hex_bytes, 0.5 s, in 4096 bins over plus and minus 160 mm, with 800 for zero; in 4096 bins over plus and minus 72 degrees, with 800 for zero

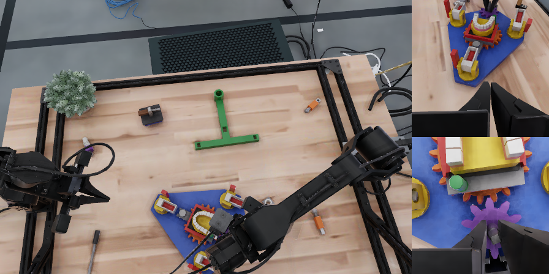R 50 830 103, -23 96 15, 52 0 85, 11. L -249 718 168, 79 60 -12, -15 -1 -99, 0. Camera 884, -1 91 41, 100 2 0

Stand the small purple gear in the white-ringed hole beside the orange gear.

7E7801875800800800FE2800800800800800800FFF
